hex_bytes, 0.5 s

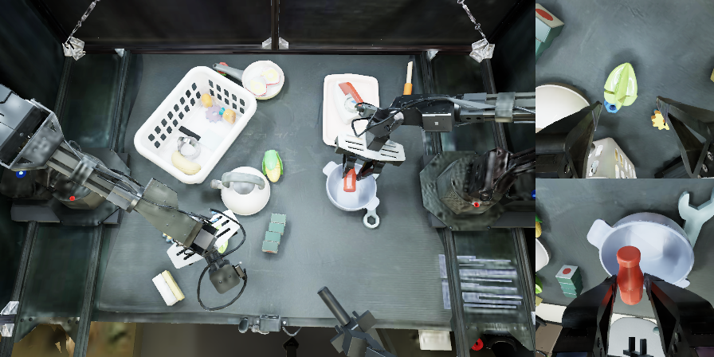R 186 828 289, -24 94 -24, 97 22 -13, 28. L -135 841 141, 3 100 7, -83 7 -55, 61. Camera 925, -1 95 32, 100 1 0

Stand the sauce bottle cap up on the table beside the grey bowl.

83F78C74479470B366FFF800800800800800800000
